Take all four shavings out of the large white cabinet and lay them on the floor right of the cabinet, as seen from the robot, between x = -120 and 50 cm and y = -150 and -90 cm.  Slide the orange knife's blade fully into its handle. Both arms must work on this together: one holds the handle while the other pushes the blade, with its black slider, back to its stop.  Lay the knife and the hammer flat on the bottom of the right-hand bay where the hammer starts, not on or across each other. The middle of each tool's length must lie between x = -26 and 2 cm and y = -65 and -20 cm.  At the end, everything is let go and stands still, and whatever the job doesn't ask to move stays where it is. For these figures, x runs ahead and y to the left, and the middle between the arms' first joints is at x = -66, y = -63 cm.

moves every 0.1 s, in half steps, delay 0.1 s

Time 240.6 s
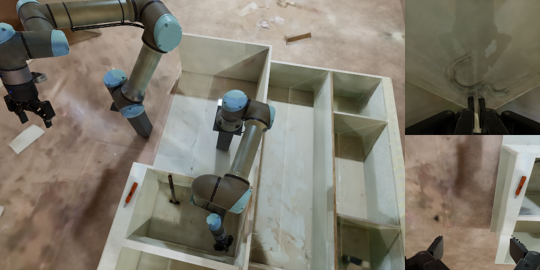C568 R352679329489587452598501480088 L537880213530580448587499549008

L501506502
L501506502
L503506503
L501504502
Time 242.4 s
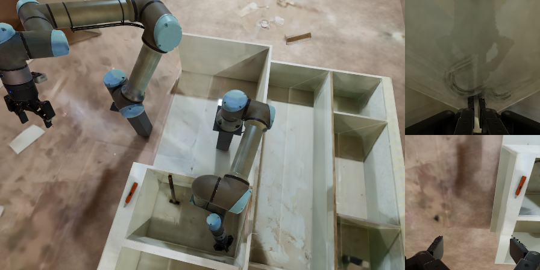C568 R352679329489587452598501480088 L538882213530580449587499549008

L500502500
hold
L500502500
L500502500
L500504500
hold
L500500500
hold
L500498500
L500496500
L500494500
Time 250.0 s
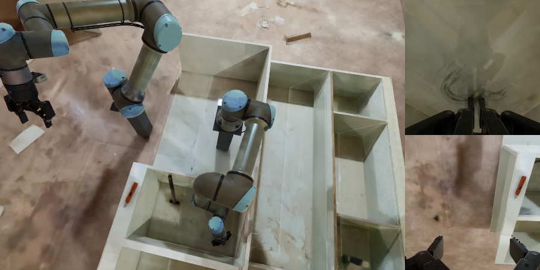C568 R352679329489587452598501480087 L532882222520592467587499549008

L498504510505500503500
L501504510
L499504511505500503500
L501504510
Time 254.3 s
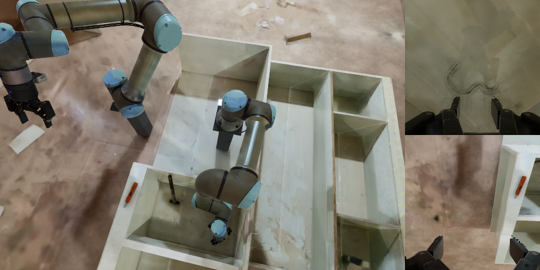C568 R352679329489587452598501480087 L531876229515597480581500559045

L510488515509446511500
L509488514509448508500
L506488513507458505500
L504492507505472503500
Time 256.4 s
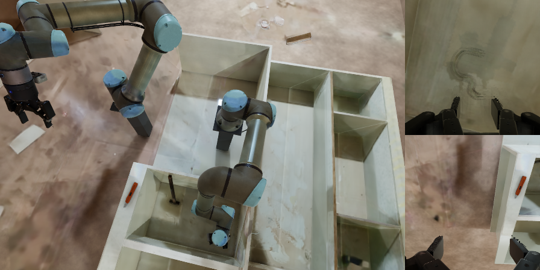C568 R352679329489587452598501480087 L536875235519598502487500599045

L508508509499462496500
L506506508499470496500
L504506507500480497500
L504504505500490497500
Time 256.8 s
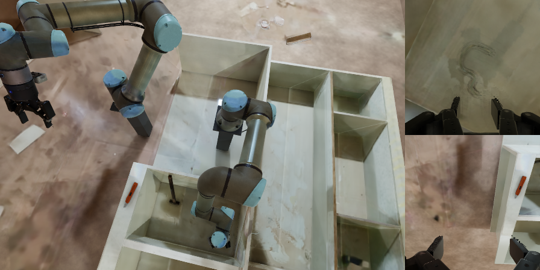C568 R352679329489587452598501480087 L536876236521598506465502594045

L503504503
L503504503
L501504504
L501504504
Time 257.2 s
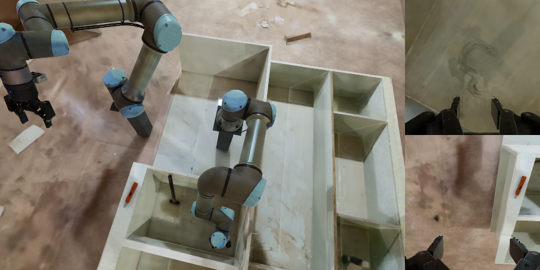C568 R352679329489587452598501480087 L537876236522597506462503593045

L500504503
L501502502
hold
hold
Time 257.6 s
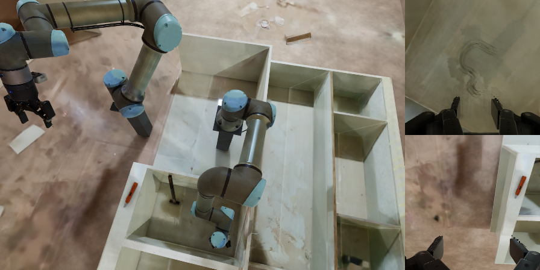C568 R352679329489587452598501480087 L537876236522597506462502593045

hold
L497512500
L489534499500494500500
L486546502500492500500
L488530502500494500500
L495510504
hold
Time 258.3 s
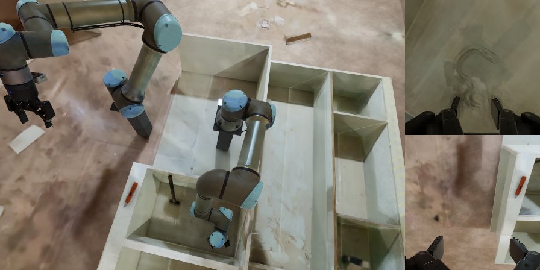C568 R352679329489587452598501480087 L535882237522597507459502591045

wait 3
L499500498
hold
L499502498
hold
L500504500
L501504502
L501504502
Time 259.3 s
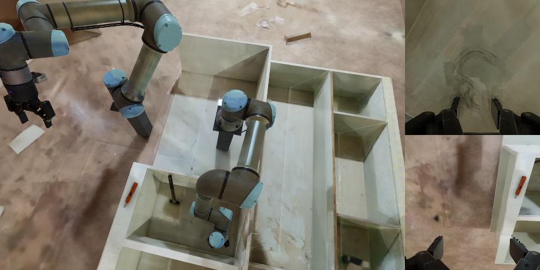C568 R352679329489587452598501480087 L535882236521597507459503591045

L501504502
L500504500
hold
L500502500
L501504502
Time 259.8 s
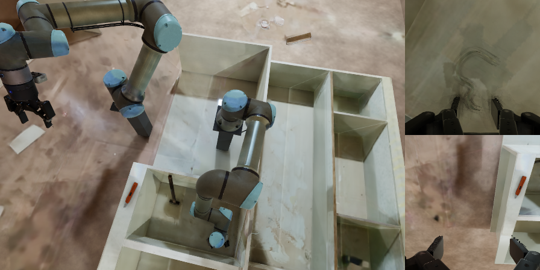C568 R352679329489587452598501480087 L535883236521597507459503591045

L501504502
hold
L500502500
L499502498
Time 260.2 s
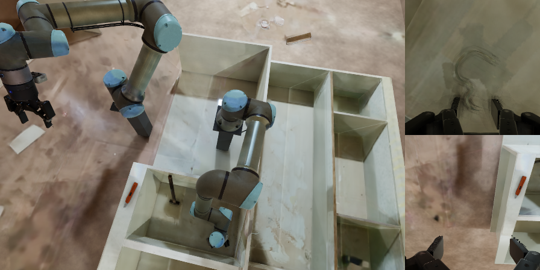C568 R352679329489587452598501480087 L535884237522597507459502591045

L500504500
hold
L501504502
hold
L500500500
hold
L500498500
L500496500
L501494502
L501494502
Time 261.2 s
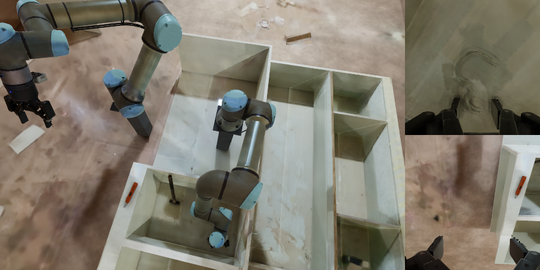C568 R352679329489587452598501480087 L535884237522597507459502591045

L499496498
L499496498
L499496498
hold
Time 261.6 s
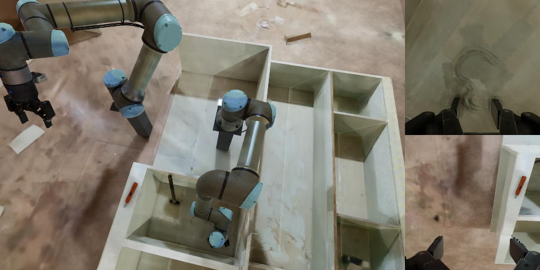C568 R352679329489587452598501480087 L535883237522597507459502591045

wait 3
L499500498
L500500497
hold
hold
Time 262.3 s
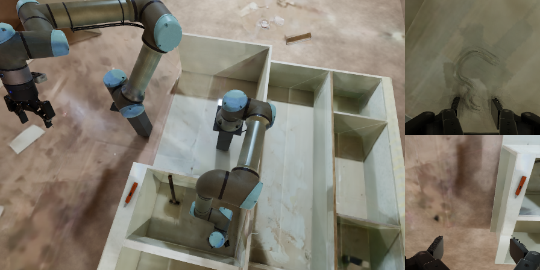C568 R352679329489587452598501480087 L535883236521597507459503591045

hold
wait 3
L501502502500500500464
L501502502500500500465
L501502502500500500466
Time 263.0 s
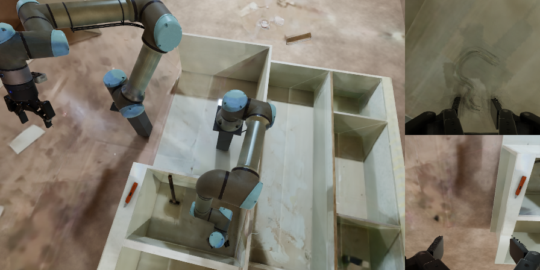C568 R352679329489587452598501480087 L535883236521597507459503591035

L501502502500500500482
L501502502500500500489
L501500502500500500490
L501500502500500500490
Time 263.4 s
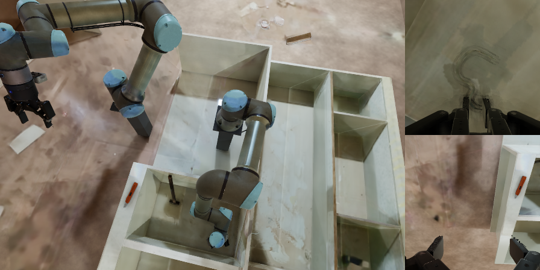C568 R352679329489587452598501480087 L535883237521597507459503591020

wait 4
L497486500
L497474500
L496442501
L493422501
L491394505
L489384509
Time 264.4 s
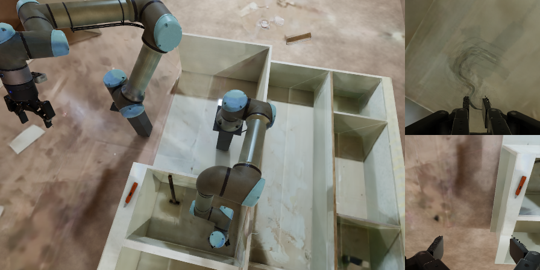C568 R352679329489587452598501480087 L535873238522597507459502591019

L490372513501502502490
L489374517
L488374520501504502490
L488374523
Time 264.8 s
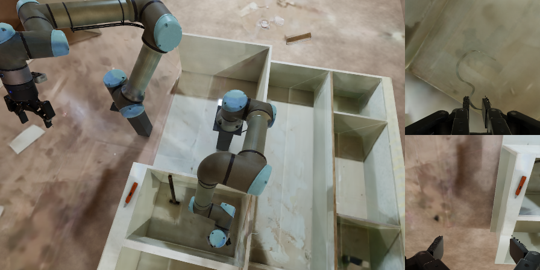C568 R352679329489587452598501480087 L534852241521597508460501592019

L487374524501504502490
L485376526503506503490
L481376524505508503490
L477376522505510503490
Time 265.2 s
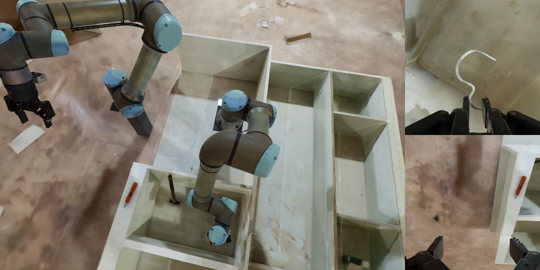C568 R352679329489587452598501480087 L532830246521597509463499593019

L469376513505510503490
L462378508505512503490
L452380493508514504490
L443384482509518505490
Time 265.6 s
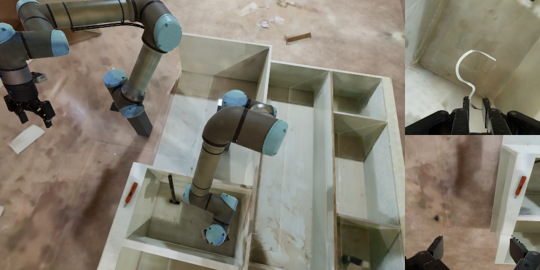C568 R352679329489587452598501480087 L527808249520597512469495595019

L433392467511518507490
L428398461511518507490
L425406451511518507490
L422410448511520507490
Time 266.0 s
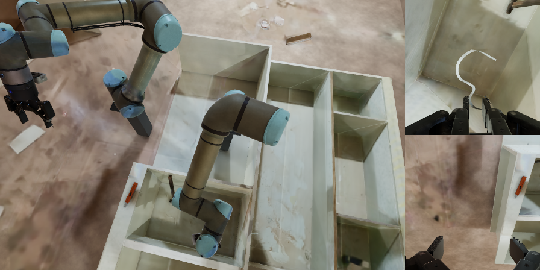C568 R352679329489587452598501480087 L516789243518597517479487597019

L429424450509518505490
L434438456509516505490
L461468475505508503490
L480486488
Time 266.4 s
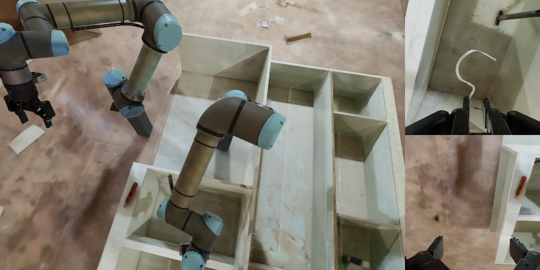C568 R352679329489587452598501480087 L504776235516596521490480598019

hold
hold
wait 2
L488498495
L462498482498502501490
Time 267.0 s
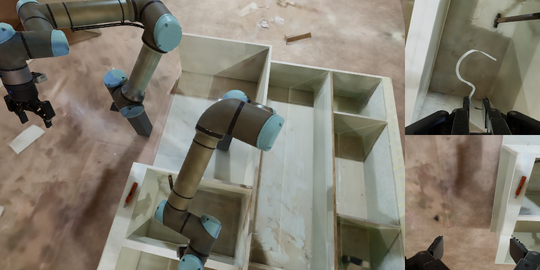C568 R352679329489587452598501480087 L503775234516596521491480598019

L424498465497504503490
L381498451495508504490
L343498444494508505490
L309500446492510506490
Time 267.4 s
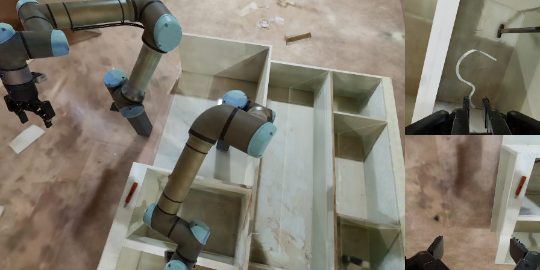C568 R352679329489587452598501480087 L488775227515597519494482598019

L283502453492510509490
L262504465491512511490
L250506482492512512490
L244508503492514512490
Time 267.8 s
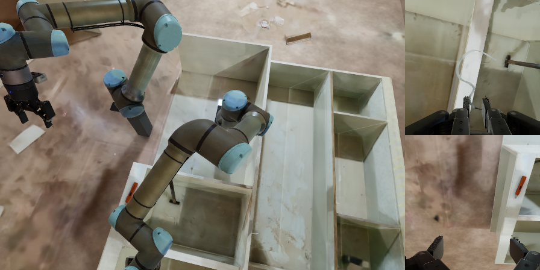C568 R352679329489587452598501480087 L448775219510599512502487599019

L248510526495514512490
L258512544495514512490
L278512559496512511490
L301512568496510511490
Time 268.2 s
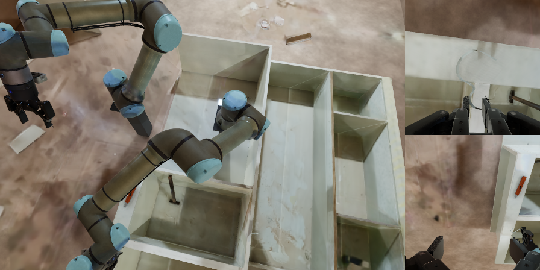C568 R352679329489587452598501480087 L403776224503600508511492599019

L330512572498510510490
L363512568498508507490
L400508555500506506490
L439506536
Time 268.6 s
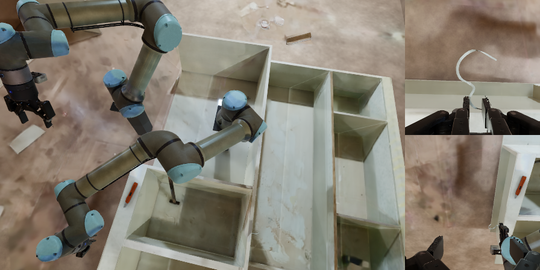C568 R352679329489587452598501480087 L374778236498600506517494598019

L474504516
L494502505
hold
hold
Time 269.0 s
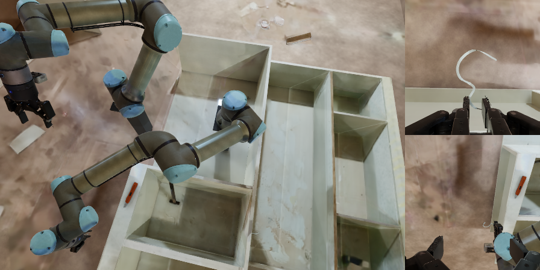C568 R352679329489587452598501480087 L368779239497600506518494598019

L499496498
L499496498
L499496498
hold
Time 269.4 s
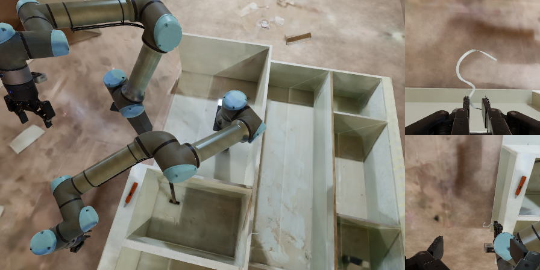C568 R352679329489587452598501480087 L368779239497600506518494598019

hold
L486532514499504498490
L453622553495512494490
L418746611494522487490
L438704591495518488490
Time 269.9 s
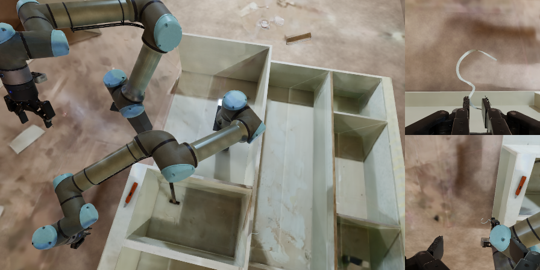C568 R352679329489587452598501480087 L363790244499600504522496597019

L441752625493522485490
L455806668489528483490
L464776653491524484490
L498764656491524486490
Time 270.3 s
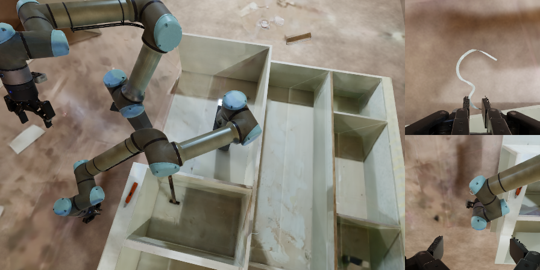C568 R352679329489587452598501480087 L352840270509600499537498593019

L522760657490526485490
L526734643491524486490
L533670605492518491490
L530608566496510495490
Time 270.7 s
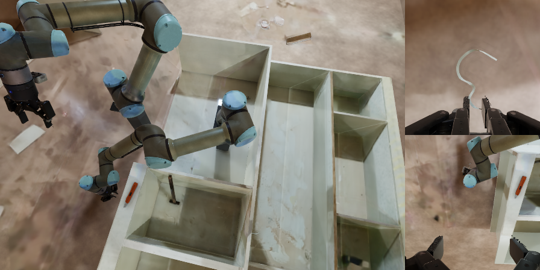C568 R352679329489587452598501480087 L354881295516598492549499587019

L525590558496510495490
L510526512
L504504499
L503504500
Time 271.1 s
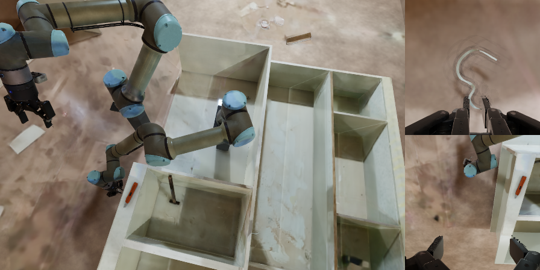C568 R352679329489587452598501480087 L357893303517598489553500585019

L503504500
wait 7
L500504500
L500506500
L500508500
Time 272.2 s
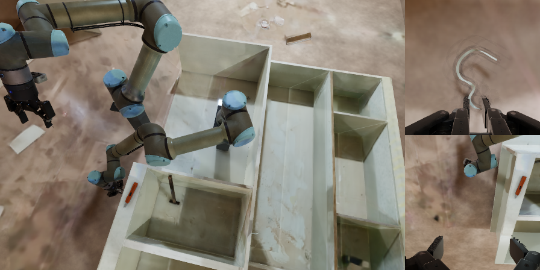C568 R352679329489587452598501480087 L358894303518598489553500585019

L500510500
L500506500500500500526
L500502500500500500526
L501500502500500500526
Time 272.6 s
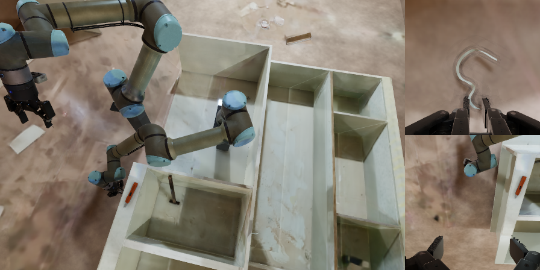C568 R352679329489587452598501480087 L358895303518598489553500585024

L497496500500500500515
L497496500
L497496500
hold
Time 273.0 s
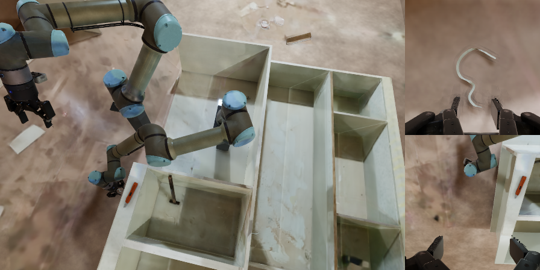C568 R352679329489587452598501480087 L358895303518598489553500585044

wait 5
L495488494
L491476489
L484450477
L480432467503500500500
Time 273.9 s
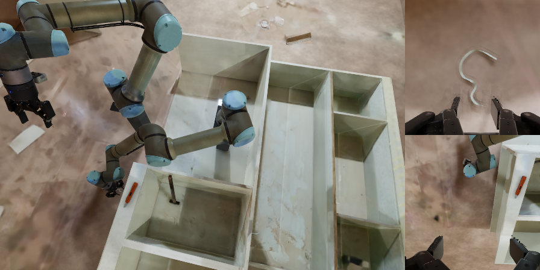C568 R352679329489587452598501480087 L357893302518598489553500585044

L478406456510502499500
L479392453516506500500
L487380451518508500516
L493378454520510502516
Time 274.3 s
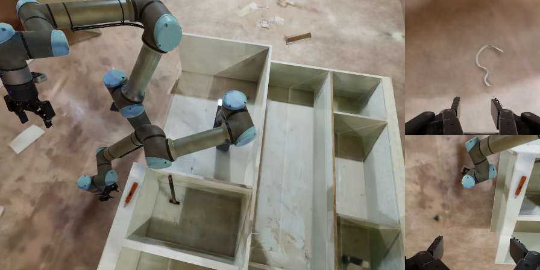C568 R352679329489587452598501480087 L353876295518598495555494583045

L502378456524510504527
L508380460528510505514
L515376462529510507524
L519378463530512508513
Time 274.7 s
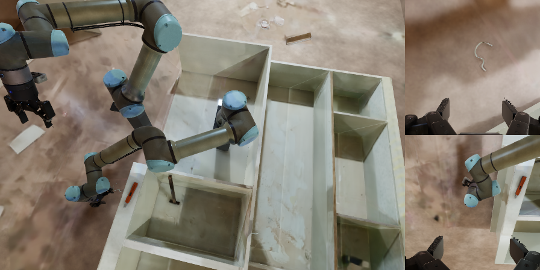C568 R352679329489587452598501480087 L353854287516598509561483578073

L523376465530512511514
L524378467532512513500
L527376470530510514500
L527378473531512516500
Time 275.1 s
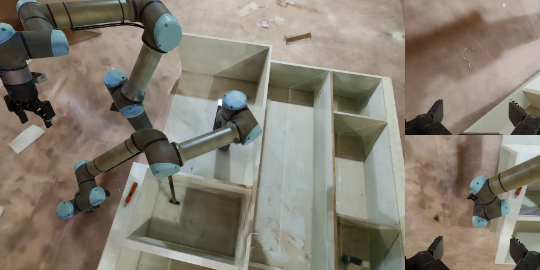C568 R352679329489587452598501480087 L357832282511596527568473569087

L529376473528510518500
L531376474528510521500
L532374476526508522500
L532376476528508524500
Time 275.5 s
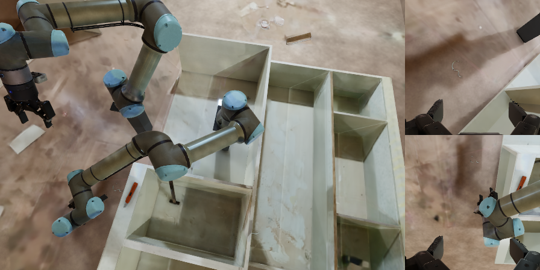C568 R352679329489587452598501480087 L362810277503590543575470559087

L532378476526506525500
L532376476524506529500
L529388478520504527500
L526402481518504524500
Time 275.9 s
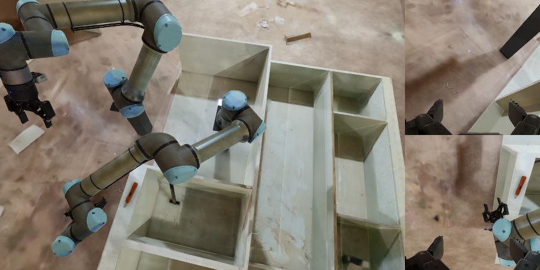C568 R352679329489587452598501480087 L368788273491582557582474551087

L515446487510502512500
L508476494504502505500
hold
L503506500
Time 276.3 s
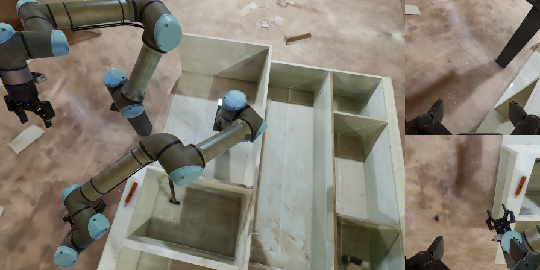C568 R352679329489587452598501480087 L370778271485577562585478548087

L501504502
L500504500
hold
hold
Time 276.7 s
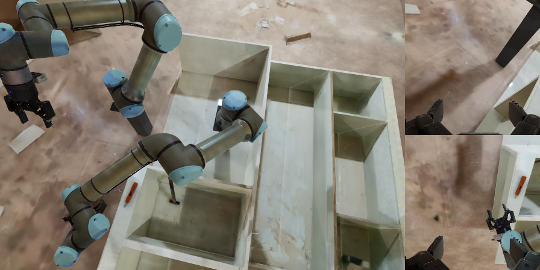C568 R352679329489587452598501480087 L370778271486577562585478548087

L501504502
hold
hold
hold
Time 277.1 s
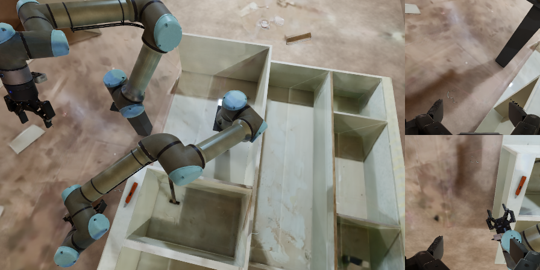C568 R352679329489587452598501480087 L370779271486577562585477548087

hold
L510498494
L541498481497506503500
L591498463494512505500
L639496448492518506500
L678494447494522508500
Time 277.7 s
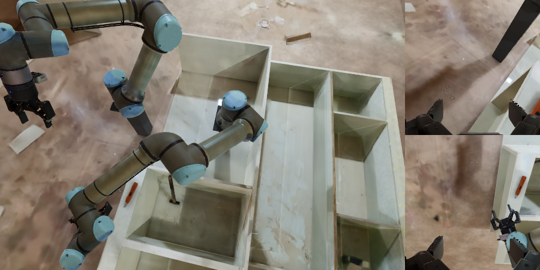C568 R352679329489587452598501480087 L380779268487578561587480544087

L705494456494528508500
L727494472495530509500
L731494489496530508500
L719494506499528508500
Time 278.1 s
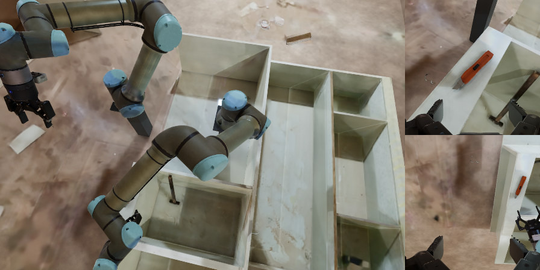C568 R352679329489587452598501480087 L417779261494580560594485529087

L692494517501526507500
L651494522501520507500
L596498518501512504500
L545496510
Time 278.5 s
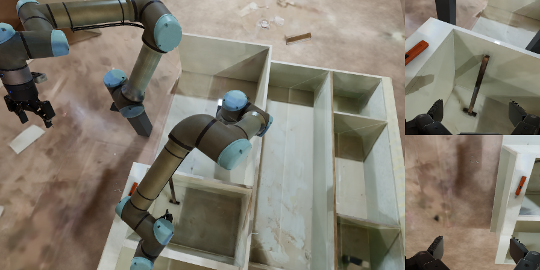C568 R352679329489587452598501480087 L449778264499579561598489515087

L511498501
L503498497
L503498497
hold
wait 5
